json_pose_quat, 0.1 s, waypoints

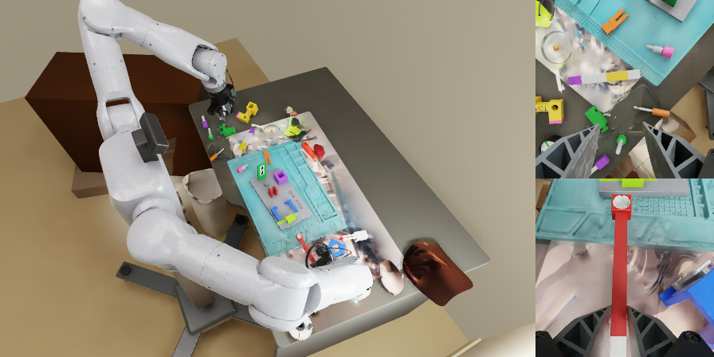R 389 -285 51, 2 54 -84, 100 0 2, 12. L 332 320 225, 15 4 -99, -80 -58 -15, 35. Camera 68 -577 1118, 26 51 -82, 89 -45 0
{"right": {"position": [0.389, -0.285, 0.051], "rotation": [0.191, -0.679, -0.679, -0.204], "gripper": 0.012}, "left": {"position": [0.332, 0.320, 0.225], "rotation": [0.052, -0.888, 0.454, -0.059], "gripper": 0.035}}

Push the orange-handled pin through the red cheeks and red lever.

{"right": {"position": [0.388, -0.285, 0.050], "rotation": [0.192, -0.681, -0.678, -0.202], "gripper": 0.000}, "left": {"position": [0.315, 0.320, 0.201], "rotation": [0.061, -0.830, 0.552, -0.043]}}
